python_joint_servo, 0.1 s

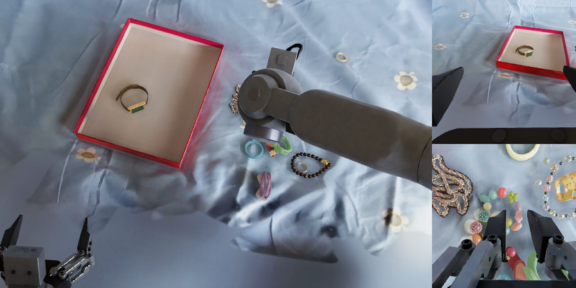R joints 7 65 -68 66 134 -9 58, 643 -171 20, 39 -16 -91, -38 -92 0, 23. L joints 100 -72 -31 -129 -12 12 -1, 418 213 191, 95 -15 -26, -16 -99 -1, 98. Camera 101 6 997, 45 -5 -89, -12 -99 0
right.servo_j([0.117, 1.130, -1.180, 1.150, 2.337, -0.158, 1.009])
right.gripper.move(0.023)
left.servo_j([1.754, -1.257, -0.539, -2.246, -0.206, 0.204, -0.014])
left.gripper.move(0.098)

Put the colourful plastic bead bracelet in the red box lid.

right.servo_j([0.110, 1.140, -1.184, 1.126, 2.332, -0.160, 0.998])
